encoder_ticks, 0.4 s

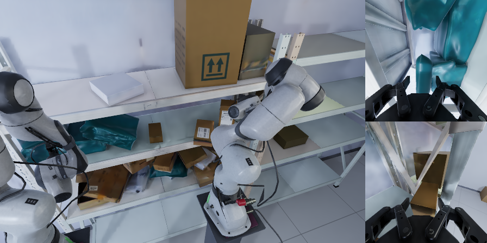R joints -91 40 52 -126 -153 132 136, 512 -824 125, 50 -75 -43, -83 -55 -1, 83. L joints -21 10 7 -172 151 89 -92, 467 379 187, 97 24 0, 0 0 -100, 77. Camera -445 -17 907, 76 -25 -61, -31 -95 0
1013,2503,2635,609,307,3545,3599,83,1804,2158,2123,93,3764,3063,997,77

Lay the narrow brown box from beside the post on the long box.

1015,2496,2638,592,327,3515,3602,38,1804,2158,2123,93,3764,3063,997,76
